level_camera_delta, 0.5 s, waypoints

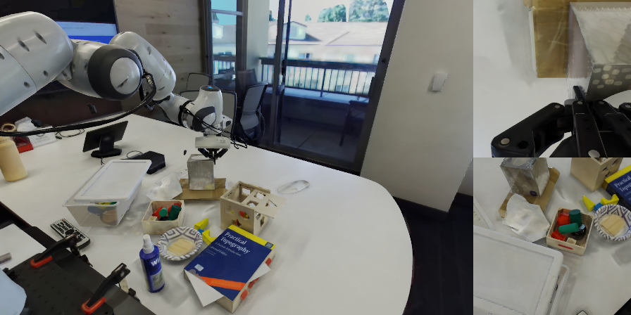R -99 495 998, -1 97 25, -100 -1 -1, 4. Camera 658, 0 43 90, 100 0 0

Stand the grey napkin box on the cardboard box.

R500501502500501499532
